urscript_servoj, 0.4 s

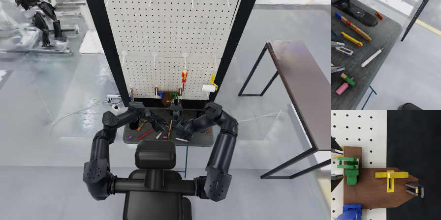R joints -105 -22 147 -108 70 48 63, 593 -101 366, 97 -1 -25, 1 100 -1, 31. L joints -72 16 -107 -47 5 -38 -35, 495 -34 170, -6 -63 -78, -49 70 -53, 31. Camera -149 -43 1369, 55 1 -83, 3 -100 1
servoj([-1.8378, -0.3797, 2.5639, -1.8821, 1.2194, 0.8356, 1.1030]) # right
rq_move(181) # right
servoj([-1.2644, 0.2724, -1.8755, -0.8211, 0.0890, -0.6708, -0.6153]) # left
rq_move(181) # left

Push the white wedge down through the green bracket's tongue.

rq_move(184) # right
servoj([-1.3072, 0.2473, -1.8749, -0.8813, -0.1622, -0.6973, -0.6184]) # left
rq_move(183) # left
